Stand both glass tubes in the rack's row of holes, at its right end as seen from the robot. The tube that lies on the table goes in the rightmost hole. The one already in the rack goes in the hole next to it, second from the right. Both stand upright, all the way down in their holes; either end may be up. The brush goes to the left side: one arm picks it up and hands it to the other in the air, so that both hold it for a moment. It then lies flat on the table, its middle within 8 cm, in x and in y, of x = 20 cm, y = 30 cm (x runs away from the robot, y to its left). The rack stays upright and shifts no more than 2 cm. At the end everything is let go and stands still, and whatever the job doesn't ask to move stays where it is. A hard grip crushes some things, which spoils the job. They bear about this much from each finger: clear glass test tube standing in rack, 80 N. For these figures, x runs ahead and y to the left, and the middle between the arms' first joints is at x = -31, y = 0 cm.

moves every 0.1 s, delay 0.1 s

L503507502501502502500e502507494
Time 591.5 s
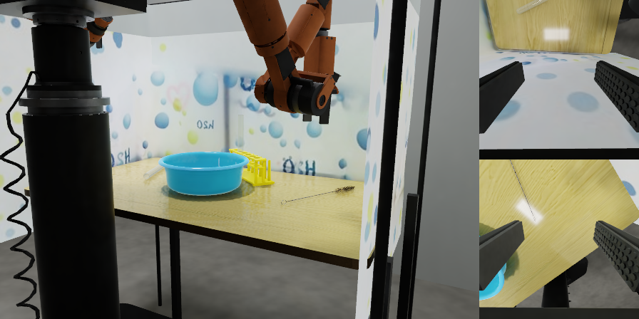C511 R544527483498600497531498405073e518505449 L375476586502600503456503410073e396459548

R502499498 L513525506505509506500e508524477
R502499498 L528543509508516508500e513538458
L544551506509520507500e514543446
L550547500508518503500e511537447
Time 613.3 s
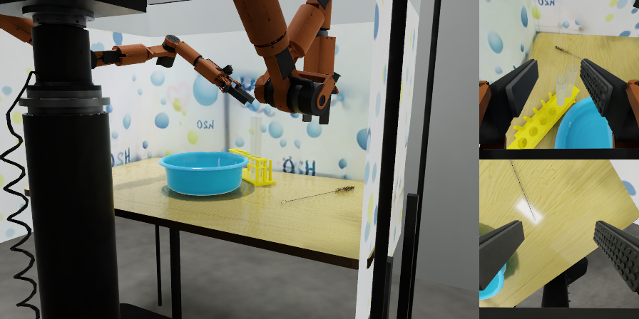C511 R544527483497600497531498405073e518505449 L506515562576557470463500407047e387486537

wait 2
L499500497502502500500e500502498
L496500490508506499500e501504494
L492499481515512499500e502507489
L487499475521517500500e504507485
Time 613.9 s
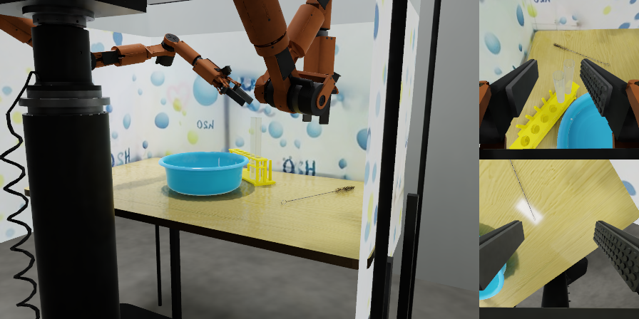C511 R544527483497600497531498405073e518505449 L504516559573561470454511412047e388487535

L482498473525520501500e505508481
L478496474528521501500e506509478
L473495477530522501500e505510475
L469493481529521502500e506509473
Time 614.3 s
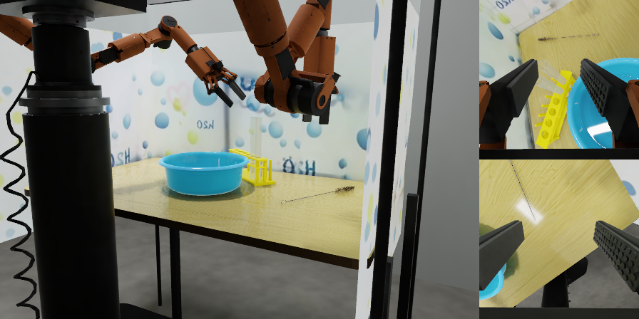C511 R544527483497600497531498405073e518505449 L495514548563574477429542444047e390491526

L466491485528519504500e506508473
L465488489525516504500e505507475
L464488491522513504500e504507475
L467488493518510503500e503506478
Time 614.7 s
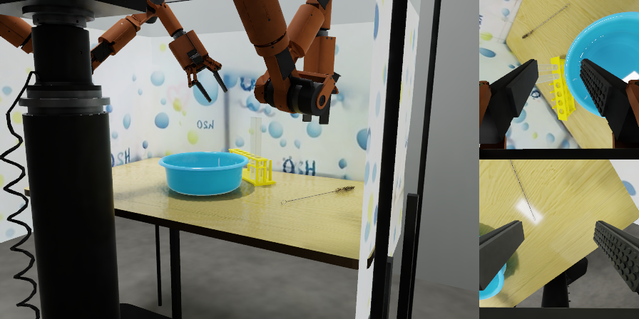C511 R544527483497600497531498405073e518505449 L479509543553584493416552483047e392494516

L471489495514508503500e502504482
L477492496509505503500e502502486
L487496497505503501500e501501491
L495499499e500501496
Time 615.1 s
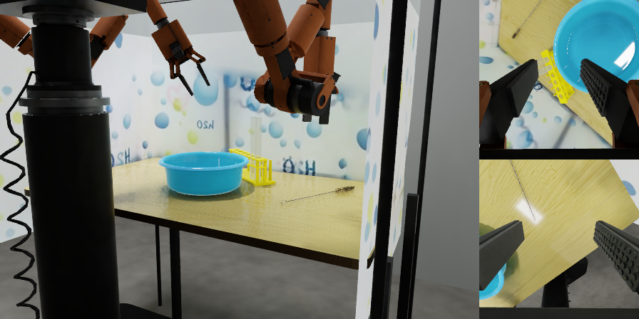C511 R544527483497600497531498405073e518505449 L470506540550587501413550499047e393495510

L499500500
hold
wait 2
R502502503e500500501
R509506509500499500500e501498503
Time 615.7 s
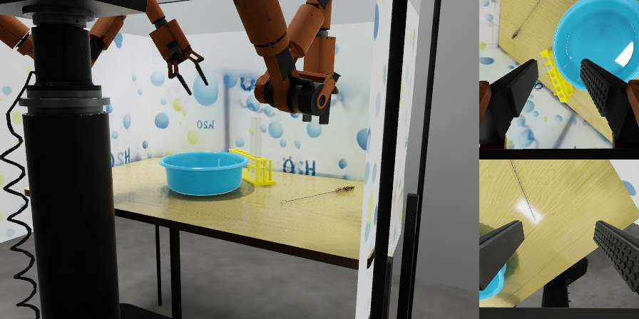C511 R544527483497600497531498405073e518505449 L470506540550587501413550499047e393495509

R517511517500497499500e502496505
R524517524500496499500e503495508
R528522529500495499500e504493510
R530527534500494499500e504492511
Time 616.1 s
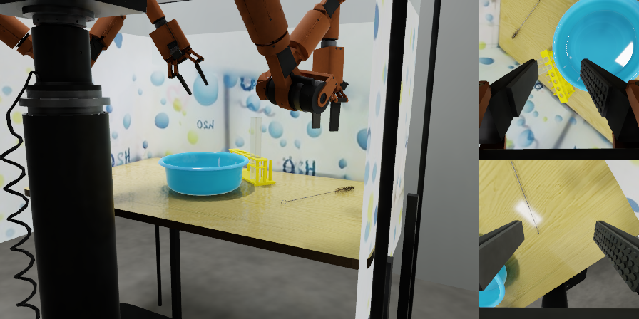C511 R554534493499600497536497407073e519503452 L470506540550587501413550499047e393495509

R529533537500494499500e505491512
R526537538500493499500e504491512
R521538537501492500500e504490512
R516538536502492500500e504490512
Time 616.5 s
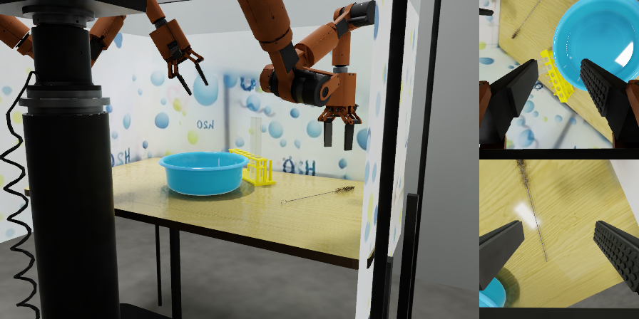C511 R565550509500600497545497411073e521499457 L470506540550587501413550499047e393495509

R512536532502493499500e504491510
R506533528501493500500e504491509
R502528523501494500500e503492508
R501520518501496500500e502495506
